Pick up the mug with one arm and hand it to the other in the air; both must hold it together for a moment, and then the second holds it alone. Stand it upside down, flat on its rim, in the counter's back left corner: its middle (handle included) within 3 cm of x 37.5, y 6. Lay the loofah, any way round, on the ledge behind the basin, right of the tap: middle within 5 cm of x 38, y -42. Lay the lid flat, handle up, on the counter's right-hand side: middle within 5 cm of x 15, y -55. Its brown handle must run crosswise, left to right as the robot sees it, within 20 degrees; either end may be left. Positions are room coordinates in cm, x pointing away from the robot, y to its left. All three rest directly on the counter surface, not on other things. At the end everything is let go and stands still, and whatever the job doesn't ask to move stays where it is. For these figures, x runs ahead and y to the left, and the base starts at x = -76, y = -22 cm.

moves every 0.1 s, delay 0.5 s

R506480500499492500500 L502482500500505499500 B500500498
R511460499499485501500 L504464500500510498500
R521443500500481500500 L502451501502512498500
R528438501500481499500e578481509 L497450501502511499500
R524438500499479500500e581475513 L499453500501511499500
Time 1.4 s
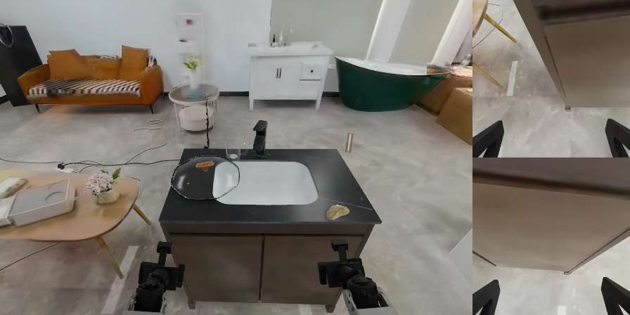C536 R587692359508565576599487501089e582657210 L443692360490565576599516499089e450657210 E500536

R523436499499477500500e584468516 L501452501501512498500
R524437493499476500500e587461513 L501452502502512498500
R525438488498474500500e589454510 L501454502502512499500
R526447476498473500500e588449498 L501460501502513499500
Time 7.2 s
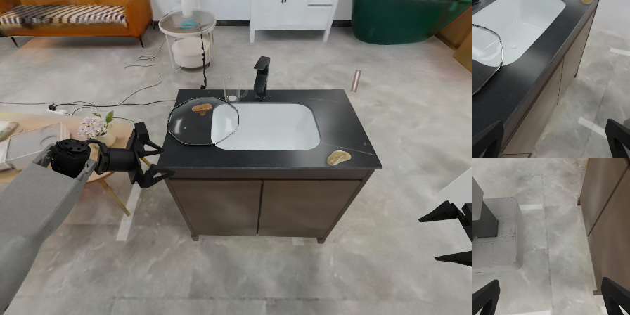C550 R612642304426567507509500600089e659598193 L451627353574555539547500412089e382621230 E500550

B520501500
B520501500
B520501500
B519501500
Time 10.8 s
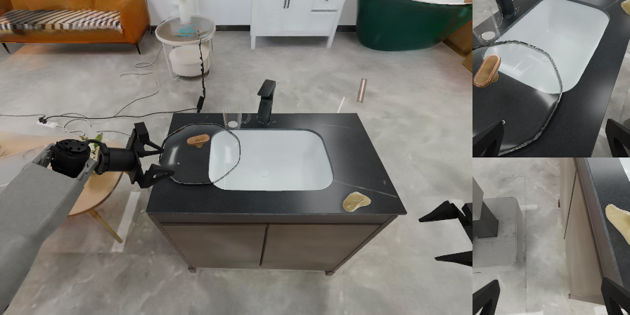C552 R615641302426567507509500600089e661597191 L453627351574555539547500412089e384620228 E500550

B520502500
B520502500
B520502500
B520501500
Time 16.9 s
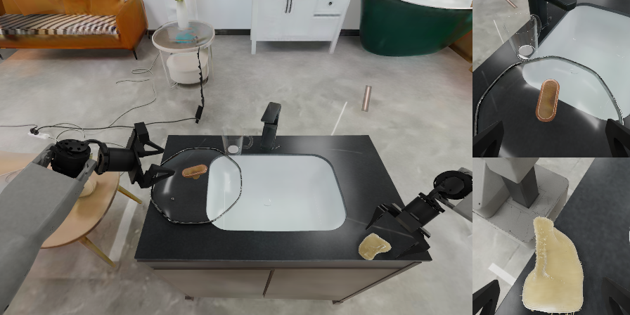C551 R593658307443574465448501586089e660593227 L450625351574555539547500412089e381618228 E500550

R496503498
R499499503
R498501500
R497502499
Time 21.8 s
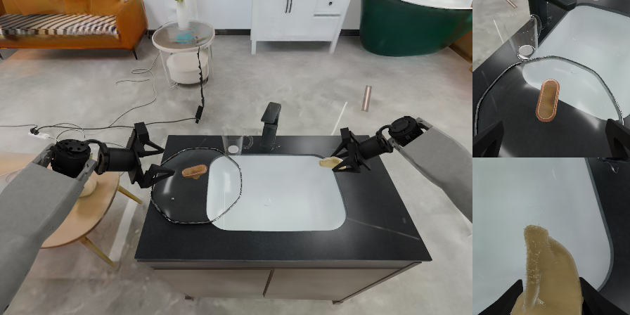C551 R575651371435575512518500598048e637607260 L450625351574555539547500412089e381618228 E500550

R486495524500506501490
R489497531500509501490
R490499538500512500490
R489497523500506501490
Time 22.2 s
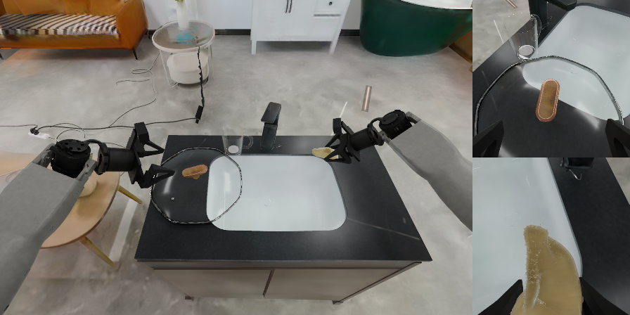C551 R572652382437575520530499596048e631609266 L450625351574555539547500412089e381618228 E500550

R488503517500503501490
R492510516500503501490
R495513517500504500490
R495507510
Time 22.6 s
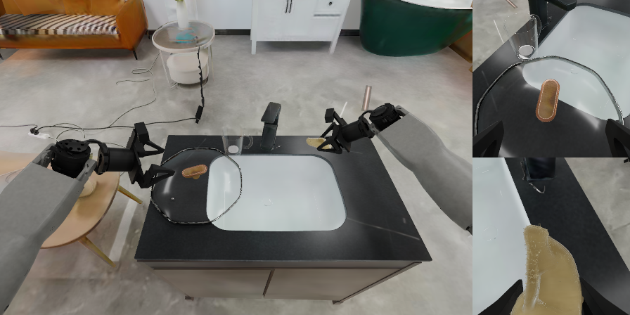C551 R569652394440575528541499591048e624610272 L450625351574555539547500412089e381618228 E500550

R493506505
R495507504
R497509504
R497510502
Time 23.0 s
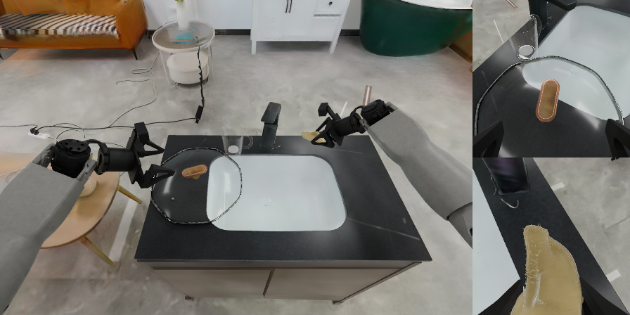C551 R567654401442575532547499588048e618610277 L450625351574555539547500412089e381618228 E500550

R496508502
R496507503
R497507503
R496505503
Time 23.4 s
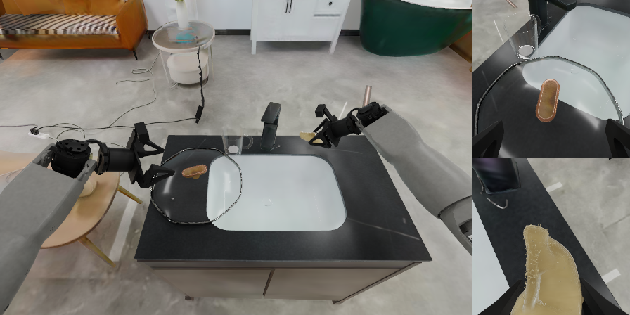C551 R566657404442575533548499588048e614611279 L450625351574555539547500412089e381618228 E500550

R496502502
R496500501
R497499500
R497499501
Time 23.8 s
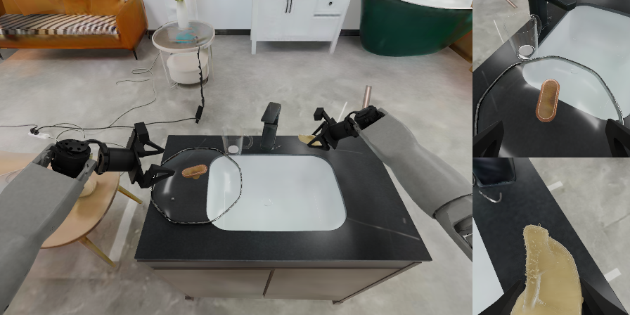C551 R566661404442575532548499588048e613611280 L450625351574555539547500412089e381618228 E500550

R497499501
R497499500
R498499500
hold
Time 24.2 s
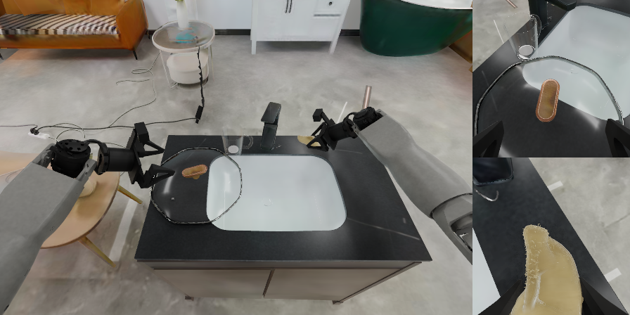C551 R566662405442575532548499588048e612612280 L450625351574555539547500412089e381618228 E500550

hold
R500500500500500500540
R500499500500500500540
R499499500500500500538
R500499500500500500518
R509488495 L501511504499503500500
R517477490 L503521508499506500500
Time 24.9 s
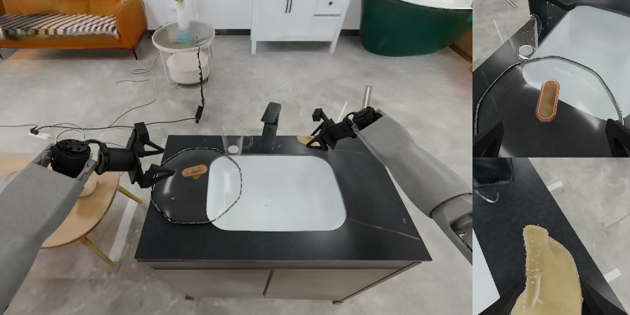C551 R565662405442575532548499588050e612612280 L450625351574555539547500412089e381618228 E500550

R524471488 L503526511500507501500
R534472489500503500500 L503524513501507500500
R534474487501505500500 L504524514500508500500
R526481486500504500500 L504522512500506500500
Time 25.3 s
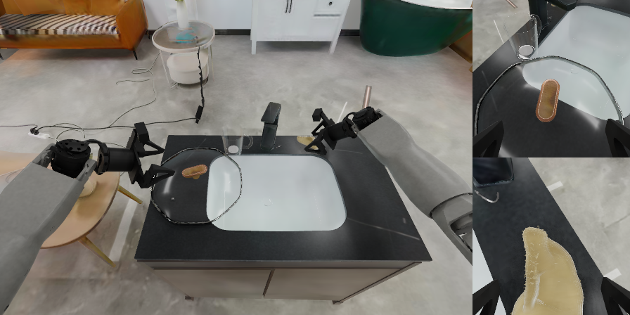C551 R565661405442575532547499588089e614611279 L450625351575554538546500411089e381618229 E500550

R526486484501508501500 L502510508
R531486484503513502500 L501500503
R522493484502509502500 L501497500
R526498482501510501500
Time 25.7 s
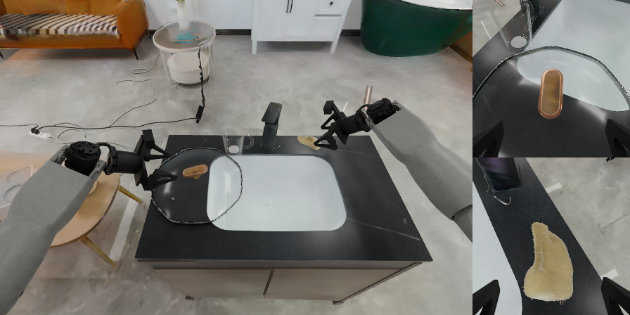C551 R574648401442574535550498587089e622610274 L451637355578556529536499407089e383619234 E500550

R529493483502514501500
R518492485502509502500
R523497484501510501500
R528493484503514502500
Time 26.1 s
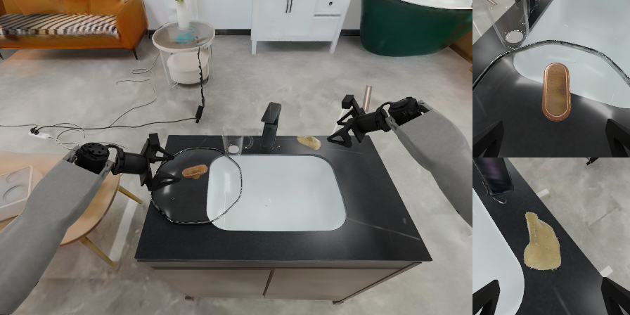C551 R582641397445571544559496581089e629610266 L451641357578556528534499406089e385620237 E500550

R518493485502510502500
R520499482501510501500
R526494482503514502500
R519492486503510502500
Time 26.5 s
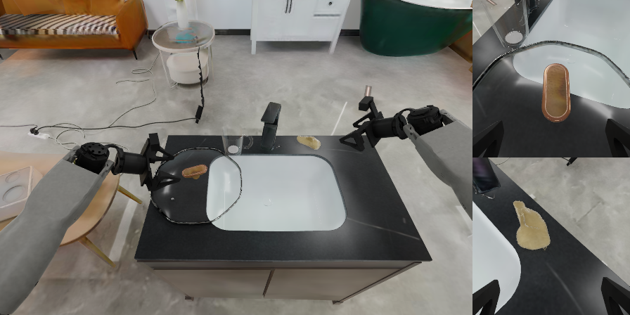C551 R591638392451568555571495570089e634613256 L451641357578555528534499406089e385620237 E500550

R518499484501510502500
R522494483502513503500e502508473
R518493486502510503500e504504478
R517496484501510502500
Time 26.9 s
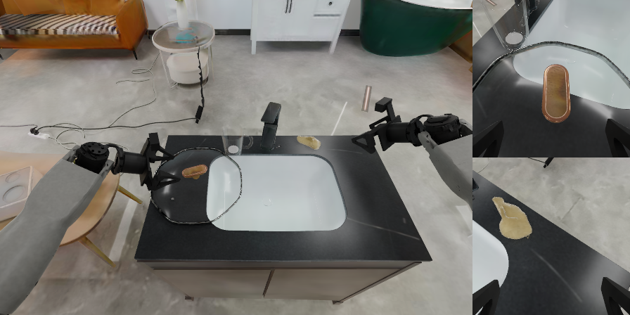C551 R602631388462562568584492554089e636617245 L451640357578555528534499406089e385620237 E500550

R525491484503514502500
R518491487503510502500
R513499485501509503500e500505481
R520495484502513504500e498506479
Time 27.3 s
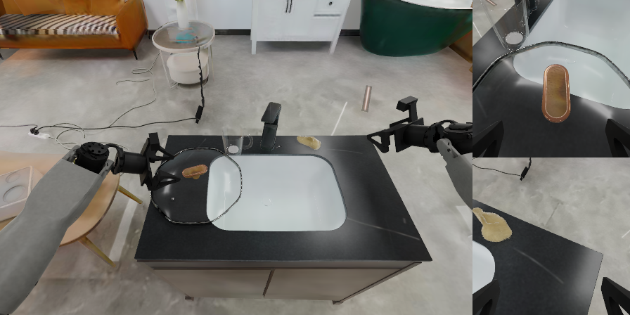C551 R610628382471558576592494540089e636621236 L451640357578555528534500406089e385620237 E500550

R519492487503510501500
R518492488503509501500
R515494488502510503500
R518494487502511503500e498503486
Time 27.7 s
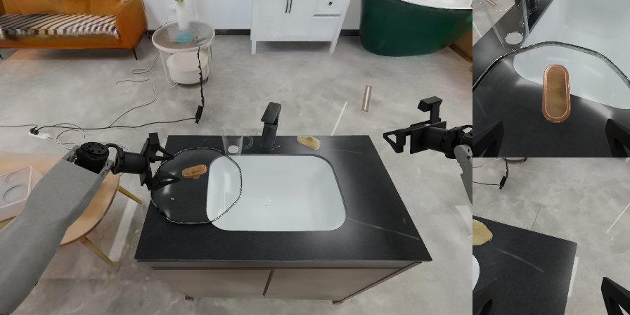C551 R618624379482555582597494525089e635624230 L451640357578555528534500406089e385620237 E500550

R507499492501505502500e510493489
R506498493501503500500
R513494494501505500500
R511492494502506501500e507495493
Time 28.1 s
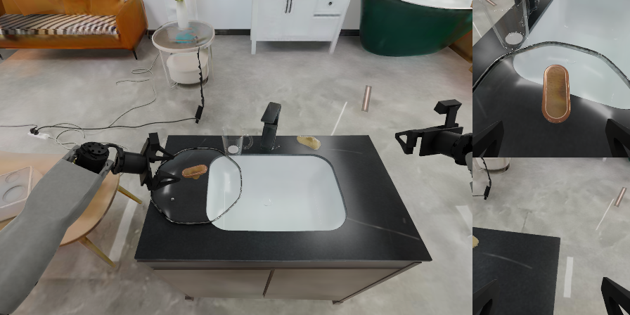C551 R627620374494551586599495510089e634626225 L451640357578555528534500406089e385620237 E500550

R506496495501504501500e511491492
R505499494500502500500
R508496496501503500500
R508495496501504500500e511491494
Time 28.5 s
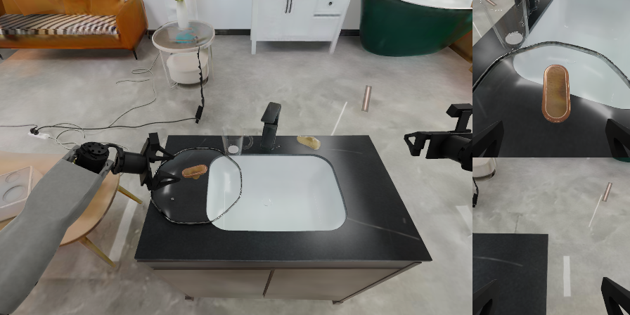C551 R631619371501549587600498500089e634627221 L451640357578555528534500406089e385620237 E500550

R505497496501503501500e514487493
R504499496
R505497498
R502498499
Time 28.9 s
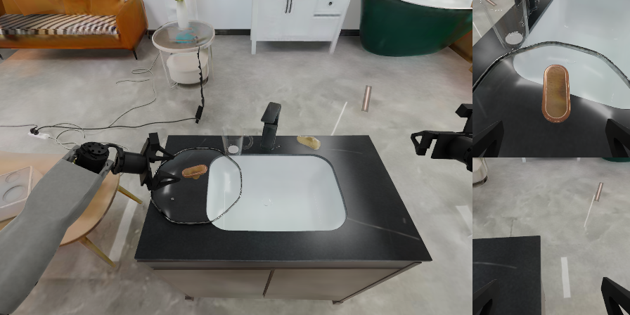C551 R635617369507548588600499493089e636625218 L451640357578555528534500406089e385620237 E500550

hold
hold
L513508503500501500477
L523515505500501499477
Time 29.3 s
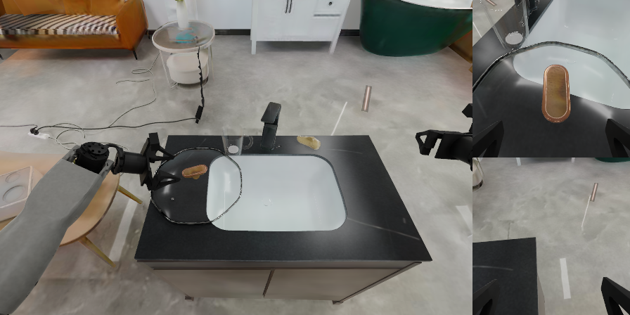C551 R636617368508547588600500491089e639623217 L451640357578555528534500406089e385620237 E500550

L521511505500501499488
L519511505
L515510507
L514508508
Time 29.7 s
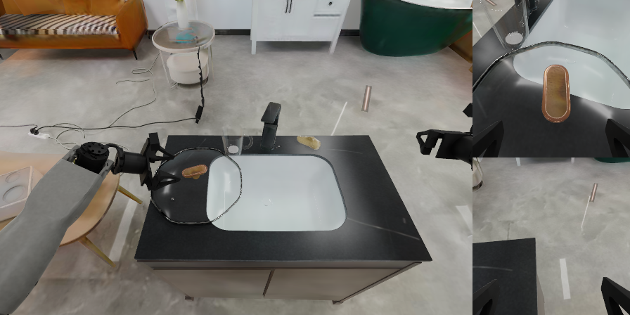C551 R636617368508547588600500491089e639623217 L451641357578556528534500406084e385620237 E500550

L509504506
L508504505
L508505505
L508506504
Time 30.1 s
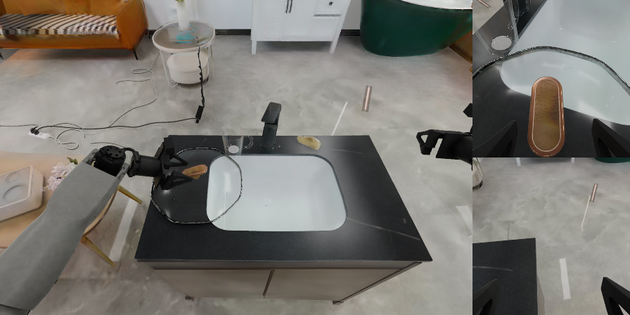C551 R636617368508547588600500491089e639623217 L460646358580555525531498405065e390623239 E500550

L507504504
L506504504
L506504505
L507504504
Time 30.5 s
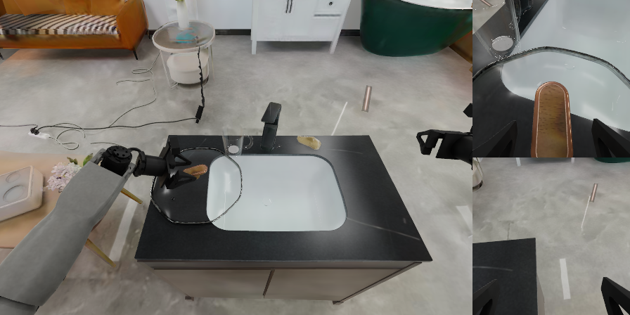C551 R636617368508547588600500491089e639623217 L463648360579555526532499405065e392625241 E500550

L505502503
L502501503500500500460
L500500503500500500460
L499500502501499500460
